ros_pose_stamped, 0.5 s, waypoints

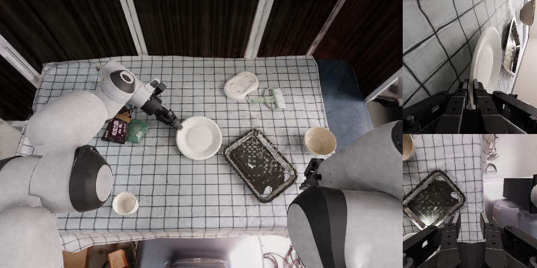R 336 -262 303, -1 -1 -100, -100 1 1, 30. L 629 91 32, -38 -73 -56, -26 -50 83, 6. Camera 236 -17 873, 40 1 -92, 4 -100 0
right_pose: {position: {x: 0.3359, y: -0.2624, z: 0.3032}, orientation: {x: 0.702, y: -0.712, z: 0.002, w: 0.007}}
right_gripper: {position: 0.0297}
left_pose: {position: {x: 0.6286, y: 0.0912, z: 0.0322}, orientation: {x: 0.859, y: -0.208, z: -0.112, w: 0.454}}
left_gripper: {position: 0.0064}

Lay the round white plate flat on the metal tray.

right_pose: {position: {x: 0.3914, y: -0.3142, z: 0.2442}, orientation: {x: 0.669, y: -0.742, z: 0.026, w: -0.012}}
right_gripper: {position: 0.0299}
left_pose: {position: {x: 0.6124, y: 0.0495, z: 0.0981}, orientation: {x: 0.857, y: -0.209, z: -0.112, w: 0.459}}
left_gripper: {position: 0.0005}
